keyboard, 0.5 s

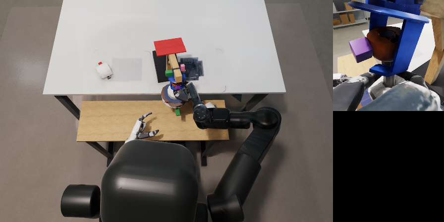R 42 894 475, -85 35 39, 42 4 90, 16, tips -2 94 167, 6 135 172, -6 102 117, -26 105 118, -44 107 116. L -57 1055 364, 92 3 39, -39 -4 92, 85, tips -7 56 180, -6 158 187, 9 98 122, 27 101 123, 45 104 119. Camera 1085, 0 93 37, 100 0 0

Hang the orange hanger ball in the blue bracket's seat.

R> d2 f3 x16 L> z4
